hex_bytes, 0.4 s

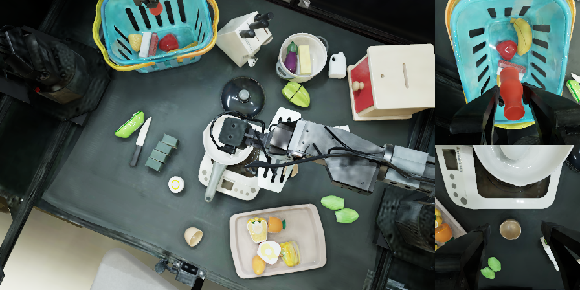R 119 595 66, -2 100 2, 30 -1 95, 60. L -130 510 377, 9 100 2, 20 0 -98, 27. Camera 706, 1 99 15, 100 -1 0

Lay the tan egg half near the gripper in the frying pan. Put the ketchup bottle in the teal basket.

6A37F188E8017CB6D9007800800800800800800FFF
